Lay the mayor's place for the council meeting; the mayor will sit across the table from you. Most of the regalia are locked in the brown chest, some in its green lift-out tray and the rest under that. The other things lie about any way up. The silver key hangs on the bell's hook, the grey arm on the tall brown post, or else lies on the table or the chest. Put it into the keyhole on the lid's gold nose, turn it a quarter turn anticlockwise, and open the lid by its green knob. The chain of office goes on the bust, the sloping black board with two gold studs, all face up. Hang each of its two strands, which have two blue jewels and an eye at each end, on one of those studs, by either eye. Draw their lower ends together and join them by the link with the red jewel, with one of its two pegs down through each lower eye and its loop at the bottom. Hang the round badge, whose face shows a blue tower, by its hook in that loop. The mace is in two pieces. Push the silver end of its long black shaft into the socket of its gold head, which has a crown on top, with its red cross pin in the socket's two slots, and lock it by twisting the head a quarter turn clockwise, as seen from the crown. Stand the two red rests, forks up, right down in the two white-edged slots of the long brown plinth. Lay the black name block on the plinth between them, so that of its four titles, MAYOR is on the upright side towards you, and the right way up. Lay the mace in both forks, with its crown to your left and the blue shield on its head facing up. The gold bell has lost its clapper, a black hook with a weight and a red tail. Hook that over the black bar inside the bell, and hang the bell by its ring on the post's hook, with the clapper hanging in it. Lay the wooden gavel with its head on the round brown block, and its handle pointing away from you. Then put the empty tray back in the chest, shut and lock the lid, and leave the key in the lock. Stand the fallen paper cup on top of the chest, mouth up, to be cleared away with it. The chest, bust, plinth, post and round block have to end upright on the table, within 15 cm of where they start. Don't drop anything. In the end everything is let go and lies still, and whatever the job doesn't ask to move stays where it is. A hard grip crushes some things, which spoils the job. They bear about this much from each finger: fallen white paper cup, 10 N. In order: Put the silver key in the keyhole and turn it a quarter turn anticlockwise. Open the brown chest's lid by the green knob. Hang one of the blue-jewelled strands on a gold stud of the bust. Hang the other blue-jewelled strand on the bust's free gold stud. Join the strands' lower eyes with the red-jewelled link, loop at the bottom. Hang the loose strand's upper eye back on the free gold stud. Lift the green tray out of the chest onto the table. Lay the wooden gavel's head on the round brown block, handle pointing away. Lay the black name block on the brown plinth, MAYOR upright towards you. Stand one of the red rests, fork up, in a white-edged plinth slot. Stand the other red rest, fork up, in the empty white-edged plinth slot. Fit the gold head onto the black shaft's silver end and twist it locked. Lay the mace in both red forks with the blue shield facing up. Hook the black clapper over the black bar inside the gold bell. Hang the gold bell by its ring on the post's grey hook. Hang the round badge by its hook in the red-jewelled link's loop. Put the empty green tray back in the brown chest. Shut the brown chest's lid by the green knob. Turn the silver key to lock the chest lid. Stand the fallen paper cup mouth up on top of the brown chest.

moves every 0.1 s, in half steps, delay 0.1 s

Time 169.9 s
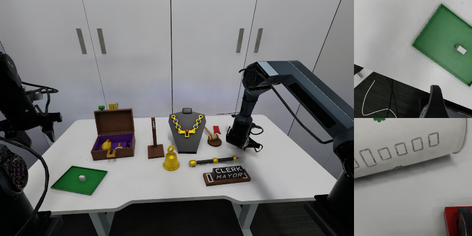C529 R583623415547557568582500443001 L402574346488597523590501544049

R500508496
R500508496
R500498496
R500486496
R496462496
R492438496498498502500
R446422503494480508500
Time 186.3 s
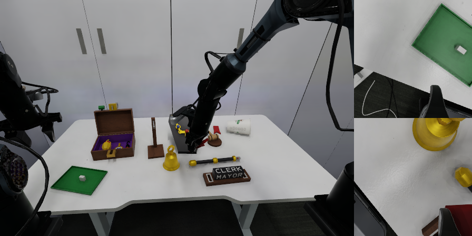C529 R515595364487599509547498588029 L402574346488597523590501544049

R583580457476428406490
R585572485482434401490
R586562503488436399490
R560558510494456426490
R538558506499472454490
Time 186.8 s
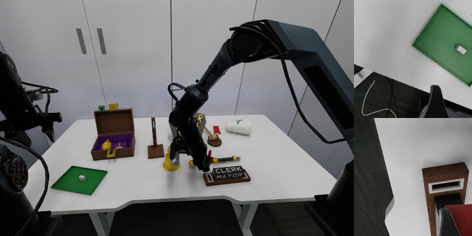C529 R527610358544590504497498600029 L402574346488597523590501544049

R522538503499488478490
R514516501501496488490
R512504503501500490490
R510500503500500492490
R512500501500500492490
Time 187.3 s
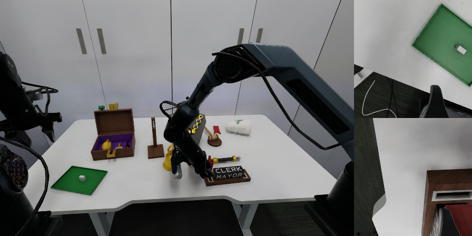C529 R529616358553585507488499599029 L402574346488597523590501544049

R514500499501500490490
R512500499500500492490
R508500500
R504500500
hold
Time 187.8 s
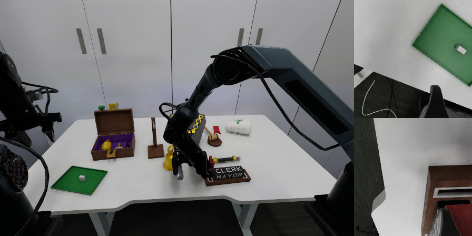C529 R531616358556583507487500599029 L402574346488597523590501544049

hold
hold
R498510498
R496518496502500500490
R496516496
R496510498
